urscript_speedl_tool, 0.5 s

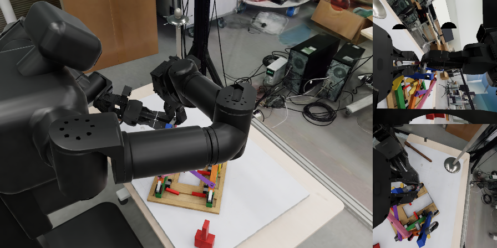R -38 791 845, 3 97 26, 74 15 -66, 29. L -54 832 854, 95 28 -14, -21 26 -94, 12. Camera 977, 0 70 72, 100 0 0

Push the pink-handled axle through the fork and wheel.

speedl(in_tool([0.002, 0.000, 0.000, 0.00, 0.00, 0.00]), a=5) # right
rq_move(152) # right
speedl(in_tool([0.001, 0.000, -0.001, 0.00, 0.00, 0.00]), a=5) # left
rq_move(255) # left
